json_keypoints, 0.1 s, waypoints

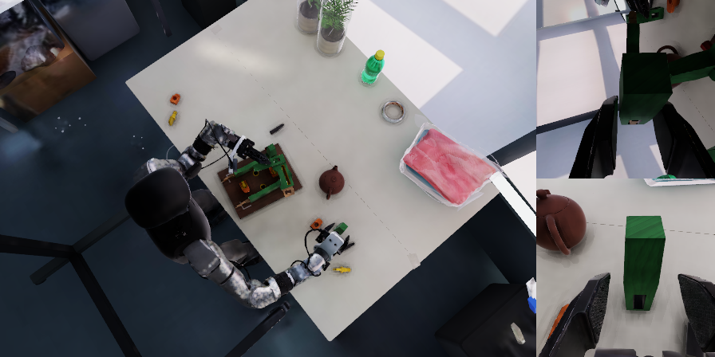R 372 -309 55, 91 16 -38, 18 -98 0, 56. L 306 -5 172, 36 -91 -19, 9 24 -97, 26. Camera 107 -282 1257, 15 21 -97, 79 -61 -1
{"right": {"points": [263.0, -328.2, 100.5, 365.5, -271.1, 54.8, 379.0, -345.9, 55.2]}, "left": {"points": [262.0, 104.5, 195.0, 307.7, 0.8, 149.4, 303.6, -10.3, 193.9]}}

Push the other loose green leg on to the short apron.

{"right": {"points": [270.0, -325.4, 97.2, 372.5, -267.5, 52.4, 386.3, -343.2, 52.2]}, "left": {"points": [260.2, 103.5, 194.8, 306.0, -3.2, 162.9, 304.3, -7.8, 182.3]}}
